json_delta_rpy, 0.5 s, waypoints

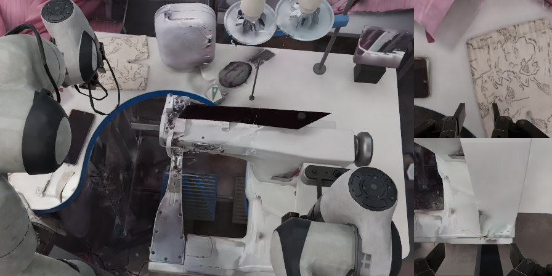R 337 -168 235, 0 0 -100, 33 -94 0, 87. L 533 511 76, 11 3 -99, 97 21 11, 40. Camera 91 -32 1200, 33 15 -93, 42 -91 0

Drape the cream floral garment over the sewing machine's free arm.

{"right": {"position": {"x": -0.2, "y": -0.1, "z": -0.2}, "rotation": {"roll": -0.1, "pitch": 0.1, "yaw": 0.0}}, "left": {"position": {"x": 7.1, "y": -1.7, "z": -54.9}, "rotation": {"roll": 0.5, "pitch": -3.2, "yaw": 9.5}}}
